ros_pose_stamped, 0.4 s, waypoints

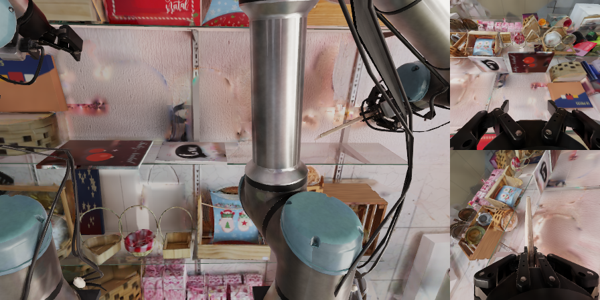R 458 -524 204, 82 21 -53, 41 41 81, 14. L 373 291 361, 83 1 -55, 0 100 2, 88. Camera -342 -67 418, 93 -5 -38, -4 -100 2
right_pose: {position: {x: 0.4577, y: -0.5242, z: 0.2036}, orientation: {x: 0.428, y: 0.761, z: 0.337, w: 0.352}}
right_gripper: {position: 0.0143}
left_pose: {position: {x: 0.3727, y: 0.2909, z: 0.3610}, orientation: {x: 0.003, y: 0.881, z: 0.007, w: 0.472}}
left_gripper: {position: 0.0876}

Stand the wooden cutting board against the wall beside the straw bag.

right_pose: {position: {x: 0.4681, y: -0.5146, z: 0.2286}, orientation: {x: 0.525, y: 0.740, z: 0.147, w: 0.394}}
right_gripper: {position: 0.0001}
